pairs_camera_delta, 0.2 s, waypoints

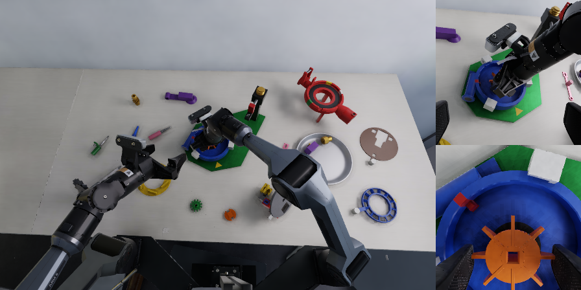R -27 -17 915, -15 22 96, 84 -49 25, 68. L -139 22 690, 48 -40 78, 88 22 -43, 100. Camera 871, 0 -42 -91

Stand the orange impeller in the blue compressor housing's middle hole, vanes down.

R: position x=+2 y=-1 z=+0 rotation rx=-0.4 ry=-0.1 rz=+0.4 grip=-11 | L: position x=+0 y=+0 z=+0
